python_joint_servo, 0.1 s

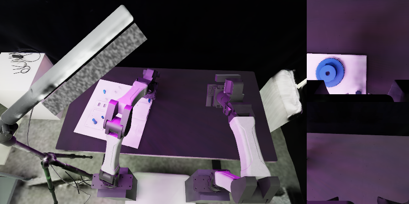R joints 1 73 73 -41 0 0, 343 -243 239, 75 2 -66, 2 -100 0, 73. L joints -20 128 102 -38 -4 -8, 467 82 41, 44 -8 -89, -20 -98 -1, 36. Camera -105 27 998, 50 3 -87, 3 -100 -2
right.servo_j([0.016, 1.277, 1.267, -0.708, 0.000, -0.003])
right.gripper.move(0.073)
left.servo_j([-0.356, 2.227, 1.778, -0.665, -0.073, -0.141])
left.gripper.move(0.036)

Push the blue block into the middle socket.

left.servo_j([-0.353, 2.233, 1.758, -0.667, -0.066, -0.132])
